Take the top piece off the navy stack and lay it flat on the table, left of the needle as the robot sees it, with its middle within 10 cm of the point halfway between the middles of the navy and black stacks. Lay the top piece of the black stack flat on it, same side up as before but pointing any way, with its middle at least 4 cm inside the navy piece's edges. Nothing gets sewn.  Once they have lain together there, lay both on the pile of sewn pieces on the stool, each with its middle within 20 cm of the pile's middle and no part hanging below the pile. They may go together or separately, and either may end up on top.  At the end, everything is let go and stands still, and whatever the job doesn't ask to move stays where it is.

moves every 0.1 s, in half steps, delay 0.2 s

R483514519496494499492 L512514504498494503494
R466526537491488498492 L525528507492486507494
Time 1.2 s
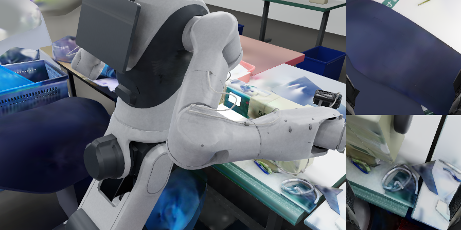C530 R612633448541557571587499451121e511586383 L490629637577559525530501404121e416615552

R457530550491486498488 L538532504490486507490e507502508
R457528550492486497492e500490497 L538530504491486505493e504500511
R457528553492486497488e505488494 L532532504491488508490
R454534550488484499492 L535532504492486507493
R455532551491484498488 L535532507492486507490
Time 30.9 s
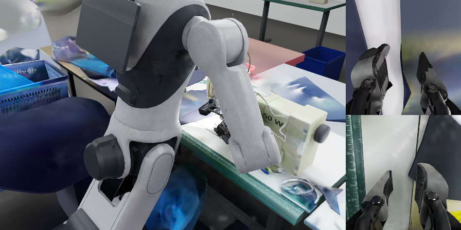C530 R551683523487586549572474565028e552618414 L513689637514599506562496422031e443609587

L500512500e504492511
L496512502
L497512500
L498512499
L498508499499502502469
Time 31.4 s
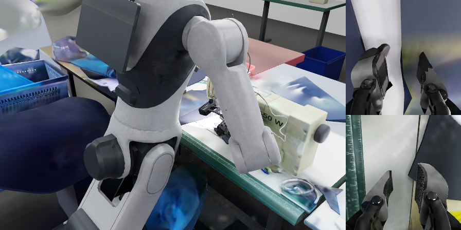C530 R551683523487586549572474565028e552618414 L513691637514599506562496422031e443608588

L500502500499502502469
L500500500499500502481
L498502499500500500492
L498502499500500500492
L498502499500500500492
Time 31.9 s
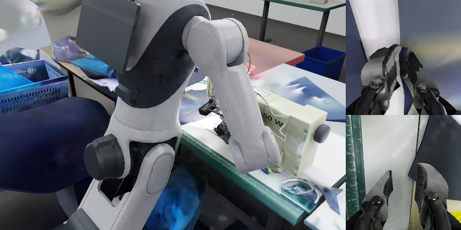C530 R551683523487586549572474565028e552618414 L513692637513599506562496421009e444608588

hold
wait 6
L494464495505500509492
L487428490511500519492
L482412494512500514492
L472416496509498512492
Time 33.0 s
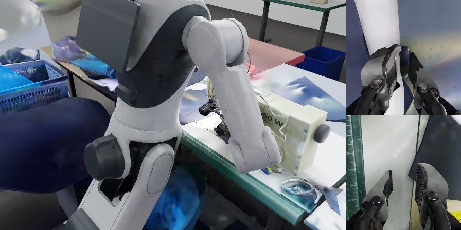C530 R551683523487586549572474565028e552618414 L511688636508599508563501422009e442607588

L460418502509496512492e457454533
L462416504508496509492e456444537
L458416508509498512492
L461418505507496510492
L478450506505498506492
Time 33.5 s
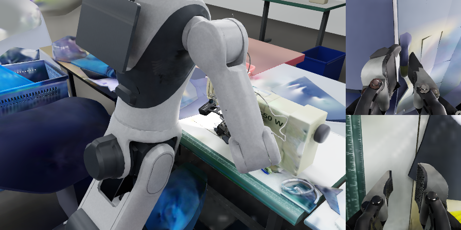C530 R551683523487586549572474565028e552618414 L503667635497599515565513425009e433598594

L491482508
hold
hold
hold
hold
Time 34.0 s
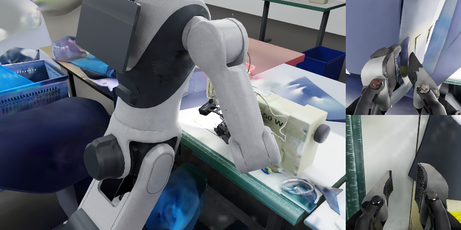C530 R551683523487586549572474565028e552618414 L499659636493598518565518426009e429589599

hold
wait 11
L470492500501494498492
L440486499502488497492
L429484501503486500492
L428486498500486500492e440424502
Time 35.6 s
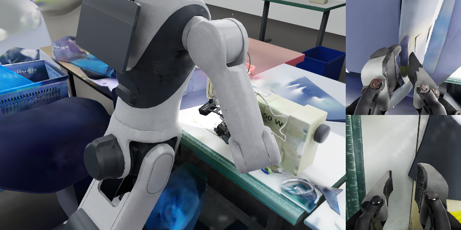C530 R551683523487586549572474565028e552618414 L495658636494598518568517428008e426586599

L427486497501486498492e443410502
L420484502504486501492
L424490494503486502492
L422492493503486502492
L423492491502486504492
